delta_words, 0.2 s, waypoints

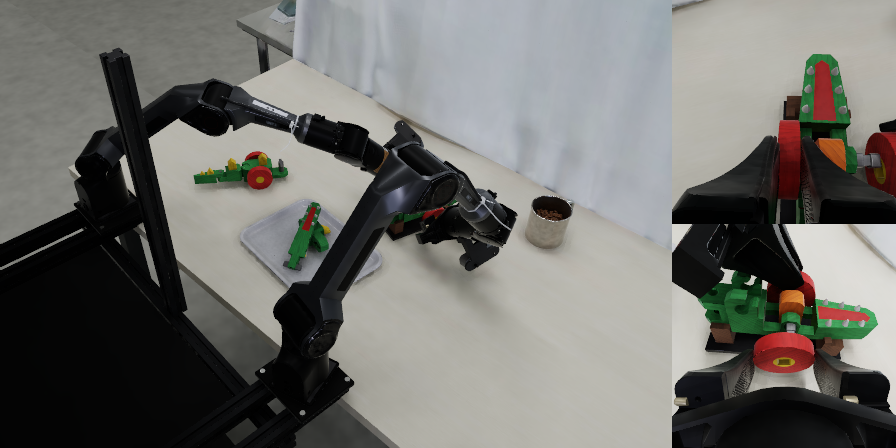R 208 921 1014, -31 61 73, 87 -12 47, 55. L 166 888 1092, 63 71 33, 46 1 -89, 14. Camera 967, 0 68 74, 100 0 0

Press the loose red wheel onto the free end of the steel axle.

R right 2 up 2 away 2 cw 1 close 41 L right 0 tipaway 0 close 14
